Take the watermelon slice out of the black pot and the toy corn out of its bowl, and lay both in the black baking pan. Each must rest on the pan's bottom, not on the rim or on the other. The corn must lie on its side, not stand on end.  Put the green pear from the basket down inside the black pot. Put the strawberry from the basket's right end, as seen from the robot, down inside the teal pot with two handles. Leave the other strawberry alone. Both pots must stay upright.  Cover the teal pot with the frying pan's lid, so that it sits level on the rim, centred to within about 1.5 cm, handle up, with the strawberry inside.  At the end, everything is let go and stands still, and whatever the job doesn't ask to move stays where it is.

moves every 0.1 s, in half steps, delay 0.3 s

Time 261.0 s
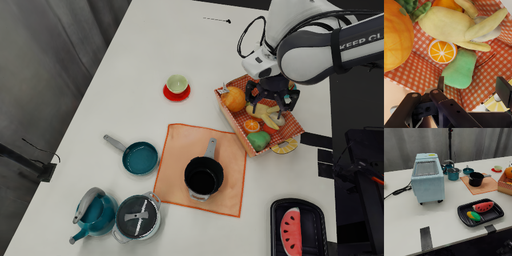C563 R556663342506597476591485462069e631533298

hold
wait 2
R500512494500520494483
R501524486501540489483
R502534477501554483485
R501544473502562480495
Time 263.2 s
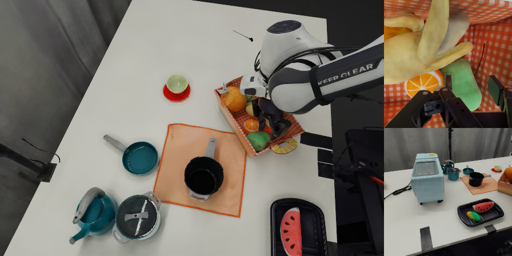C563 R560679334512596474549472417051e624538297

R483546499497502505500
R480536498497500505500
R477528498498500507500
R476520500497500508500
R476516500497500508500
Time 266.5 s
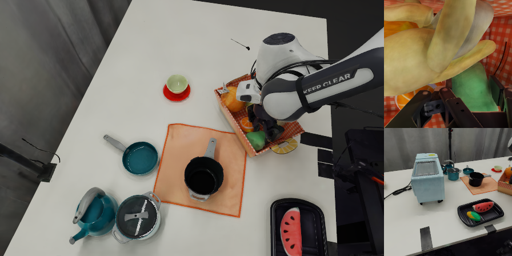C563 R557688334509596473548473417050e620543300

R500500500500500500462
R498500501500500500462
R498500501500500500462
hold
hold
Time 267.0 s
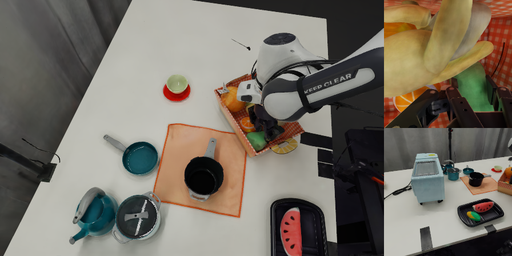C563 R558687334509596473548472417038e621542299

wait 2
R501476502
R503452503
R504424505
R505406509
R508396512
R510396512
R495398497505500496490
R477400483507500496490
R433432452516500500490
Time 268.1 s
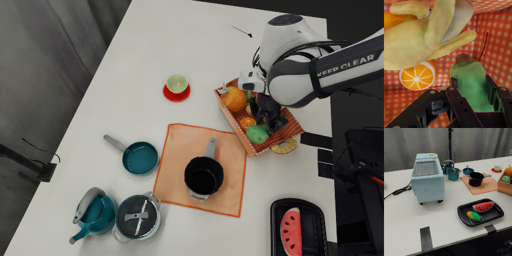C563 R556674334507596472549472418038e625537297

R392464426521500500490
R366494405525500502490
R352512401528500505490
R347524405529502507490
R345528414529502507490
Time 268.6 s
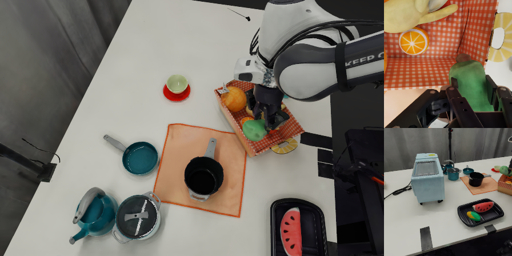C563 R547658327506597477550477417038e630531291

R352528426528502505490
R359528437526502506490
R384526457521502506490
R408524476517504504490
R439522497513504502490
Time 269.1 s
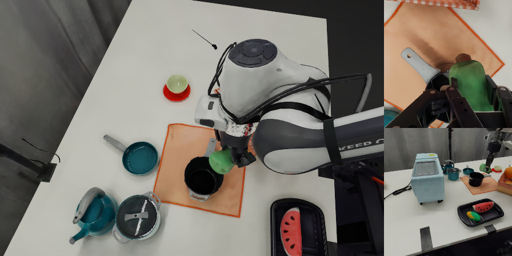C563 R522658305502600491552491415038e621536282

R461518513511504501490
R473516518508502501490
R480512517508502501490
R483512514507502499490
R484512511507502499490
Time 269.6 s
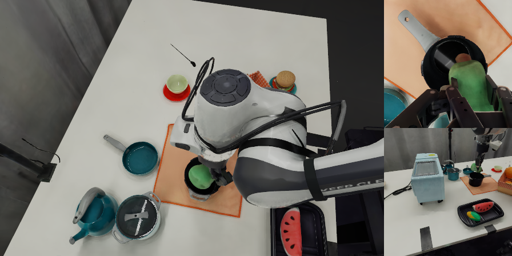C563 R511660298500600497551497414038e615541278

R485512510
R488510505
R494506502
hold
hold
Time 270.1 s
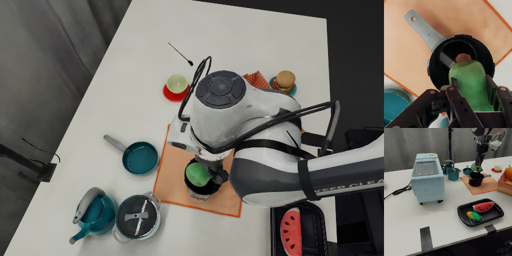C563 R509661300500600499550500414038e614543278

R503496500
R504496499
R504498499
R506498498
R506498498
R506498498
R504498499
R504498499
R504498499
R504498499
R504498499
R504498499
R504498499
R504498499
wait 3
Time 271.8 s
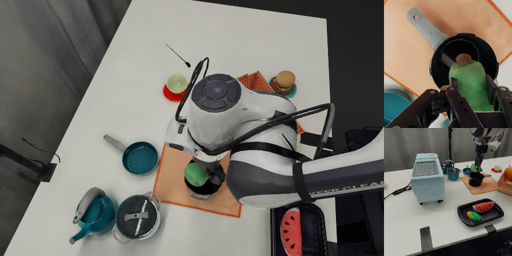C563 R508662300500600500550500413038e613544278

hold
hold
hold
hold
R493524501
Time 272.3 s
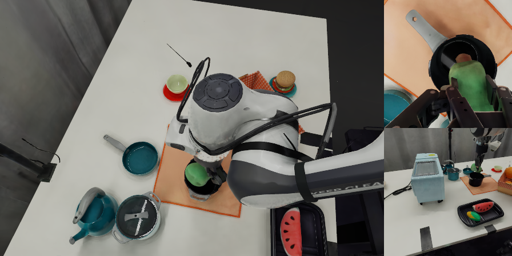C563 R509662300500600500550500413038e613544278

R489548502
R487574503
R485596505
R484596503
R483586502
R481572503
R479562503
R483556502
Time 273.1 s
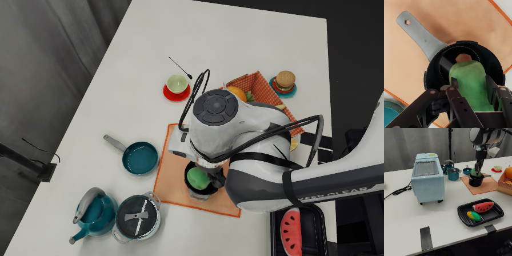C563 R510673300502600501550500413038e610548278

R484556500
R484544500
R484532500
R482520500
R482514500
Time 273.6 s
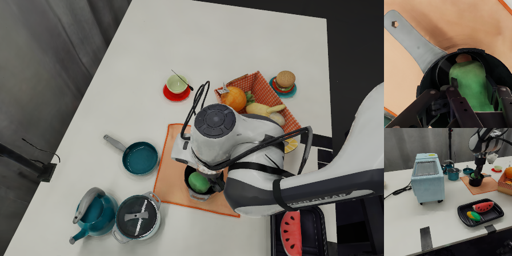C563 R511682300502600501550500414038e607552279

R482512500
R482512500
R483512502
R486510502
R490508501
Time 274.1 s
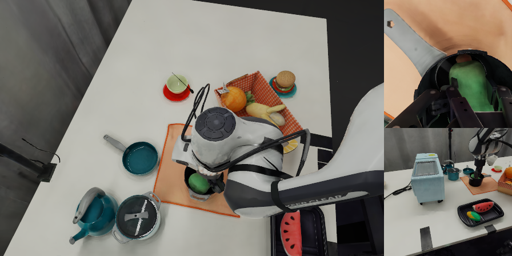C563 R511684300501600501550500414038e606553279

R493504498
R496500498
hold
hold
hold
